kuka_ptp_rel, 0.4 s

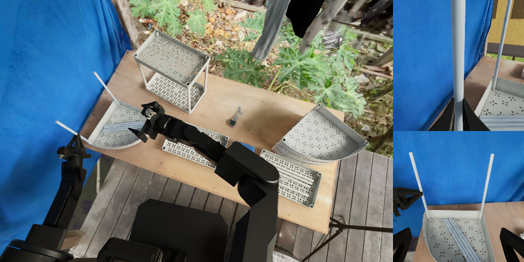R joints -56 8 82 -72 -55 15 5, 460 198 268, 20 95 -22, 98 -20 0, 98. L joints -17 -28 7 88 33 11 16, 367 468 150, 95 31 -1, 31 -95 0, 8. Camera 191 -90 1026, 33 8 -94, 21 -98 -1

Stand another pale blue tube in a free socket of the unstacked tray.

R: PTP_REL {A1 -0.75, A2 2.95, A3 -0.50, A4 0.65, A5 -0.42, A6 4.61, A7 -1.26}
R: GRIP(99.5)
L: PTP_REL {A1 0.08, A2 0.23, A3 0.07, A4 -0.19, A5 -0.10, A6 -0.13, A7 0.50}
L: GRIP(48.0)
